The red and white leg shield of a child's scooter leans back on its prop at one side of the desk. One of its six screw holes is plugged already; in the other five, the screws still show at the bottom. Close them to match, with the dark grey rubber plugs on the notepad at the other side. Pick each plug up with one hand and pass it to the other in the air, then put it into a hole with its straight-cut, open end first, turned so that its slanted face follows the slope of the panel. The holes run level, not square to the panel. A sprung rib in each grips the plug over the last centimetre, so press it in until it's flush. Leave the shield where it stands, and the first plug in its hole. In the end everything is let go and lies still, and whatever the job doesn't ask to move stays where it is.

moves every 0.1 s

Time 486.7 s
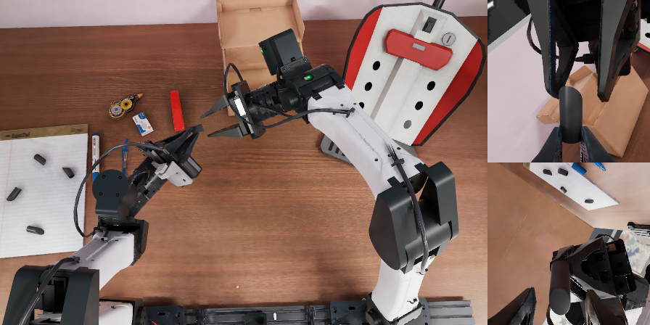C570 R482667330410541482537547420034 L477671334564501577559563450012

R500500501501500500473
R500500501501500500473
R500499501501500500489
hold
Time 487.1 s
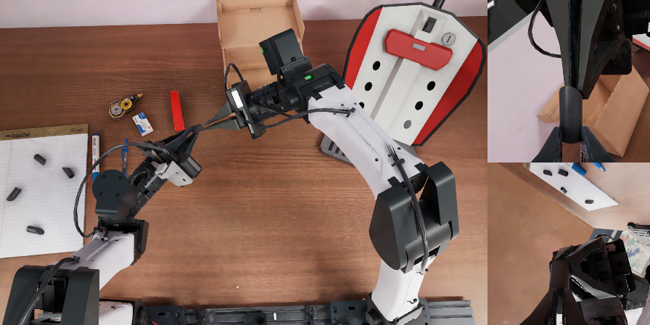C570 R482667330410541483537547420005 L477671334564501577559563450012

hold
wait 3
L501500499500500500523
L501500499500500500523
L500500500500500500513
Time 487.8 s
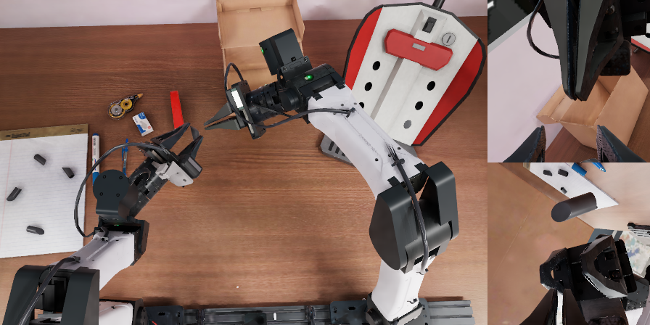C570 R482667330410541483537547420005 L478671334564501577559563450034

hold
hold
hold
R502498500 L495501495
